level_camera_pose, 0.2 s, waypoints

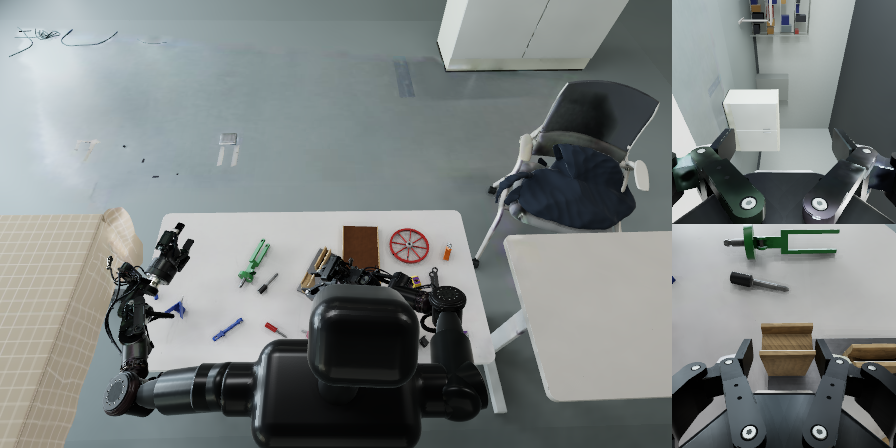R -70 1192 533, -69 65 32, 43 1 90, 61. L -435 986 604, 32 0 95, 0 -100 0, 88. Camera 1267, 1 84 54, 100 -2 0
R483798383431565532543501590061 L391746401532500595500400500088

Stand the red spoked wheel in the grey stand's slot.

R490794383432564534545501589062
